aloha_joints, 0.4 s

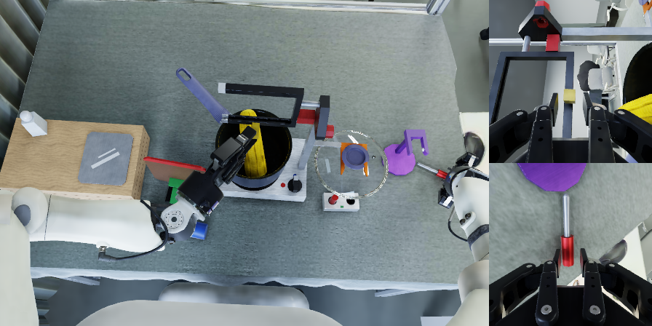R joints -47 -39 74 -30 80 -27 11, 469 -529 30, 44 -22 -87, 78 -40 49, 29. L joints -59 23 -104 -99 -125 27 -50, 446 -34 274, 79 -60 7, 5 -4 -100, 33. Camera 122 -36 988, 36 1 -93, 4 -100 0
[-1.027, 0.402, -1.823, -1.732, -2.180, 0.475, -0.877, 0.38, -0.818, -0.684, 1.299, -0.524, 1.401, -0.470, 0.191, 0.33]

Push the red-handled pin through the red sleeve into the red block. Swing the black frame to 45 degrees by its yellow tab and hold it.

[-1.032, 0.387, -1.817, -1.710, -2.169, 0.476, -0.869, 0.39, -0.844, -0.589, 1.330, -0.327, 1.442, -0.479, 0.080, 0.34]
